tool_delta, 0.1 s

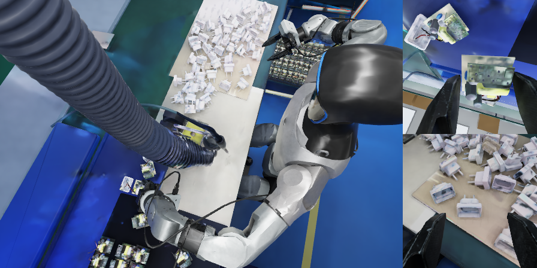R 242 655 536, -84 52 -18, -20 1 98, 56. L -180 674 45, -49 80 35, -27 25 -93, 43. Camera 758, 0 95 32, 100 0 0

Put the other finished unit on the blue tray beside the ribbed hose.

R500500500500500500502 L492494526506495511457
